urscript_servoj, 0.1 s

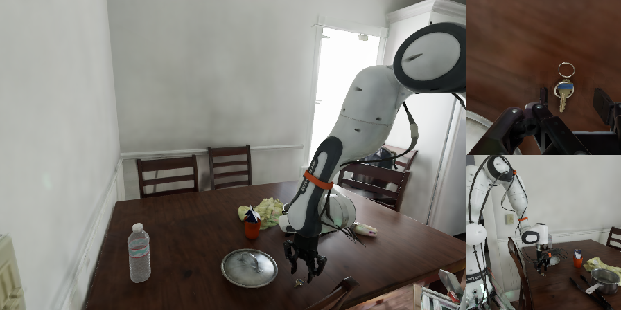R joints 1 15 -10 -153 22 169 -113, 390 -92 34, 0 0 -100, -99 11 0, 50. Camera 189 564 582, 59 -77 -23, -79 -61 3
servoj([0.0166, 0.2685, -0.1661, -2.6754, 0.3910, 2.9422, -1.9687])
rq_move(104)

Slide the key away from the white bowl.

servoj([0.0082, 0.2798, -0.1556, -2.6682, 0.4030, 2.9493, -1.9795])
